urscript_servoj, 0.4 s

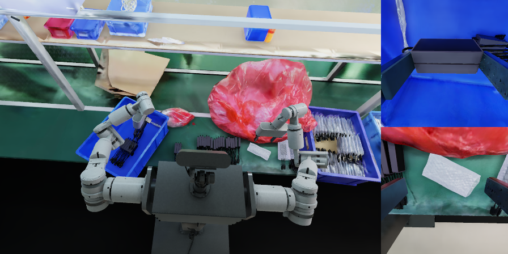R joints -48 58 79 -101 45 131 21, 424 -414 154, 5 2 -100, 1 -100 -2, 94. L joints -144 -76 149 -94 -46 119 46, 474 356 171, 5 20 -98, -96 28 0, 75. Camera -175 39 1275, 51 1 -86, 5 -100 2
servoj([-0.8393, 1.0065, 1.3789, -1.7646, 0.7937, 2.2828, 0.3595]) # right
rq_move(0) # right
servoj([-2.5188, -1.3300, 2.5957, -1.6437, -0.7970, 2.0731, 0.8091]) # left
rq_move(52) # left

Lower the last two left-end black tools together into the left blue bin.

servoj([-2.3235, -1.3470, 2.5999, -1.5837, -0.5981, 1.9362, 0.8789]) # left
rq_move(93) # left
